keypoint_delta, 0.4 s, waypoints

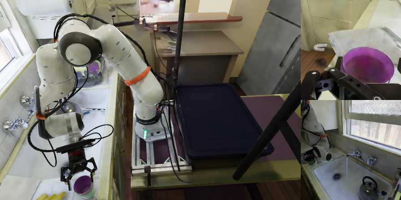R -295 769 286, 35 30 -88, -93 -2 -38, 89. Camera 862, 0 67 74, 100 0 0

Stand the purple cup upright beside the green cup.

R506493504504498503505503500
